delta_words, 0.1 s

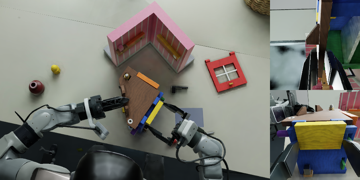R 61 817 137, -84 -2 55, 55 2 84, 71. L -26 788 172, 97 4 25, -4 100 2, 10. Camera 936, 0 97 25, 100 0 0

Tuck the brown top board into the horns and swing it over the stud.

R right 0 tipaway 0 close 40 L down 3 near 1 tipnear 1 tipright 1 close 10
